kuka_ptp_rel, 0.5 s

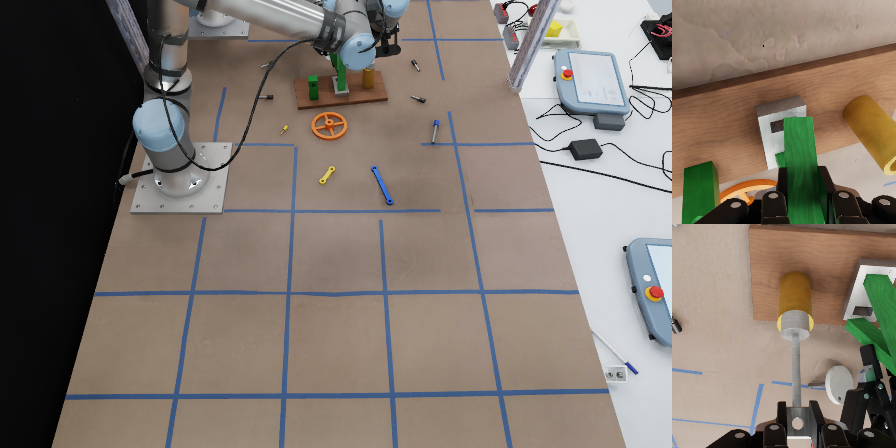R joints 97 -72 99 -116 -53 85, 537 -12 190, -7 61 -79, -99 -17 -4, 20. L joints -105 -103 -132 -8 66 -111, 440 7 96, 29 -50 -82, 95 8 29, 24. Camera 426 -1138 1018, 0 51 -86, 100 -1 0

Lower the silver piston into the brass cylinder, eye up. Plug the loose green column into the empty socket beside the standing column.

R: PTP_REL {A1 -0.04, A2 0.02, A3 0.54, A4 -0.92, A5 0.15, A6 -0.10}
R: GRIP(0.4)
L: PTP_REL {A1 -0.06, A2 0.06, A3 -0.05, A4 0.08, A5 0.07, A6 0.01}
L: GRIP(0.1)
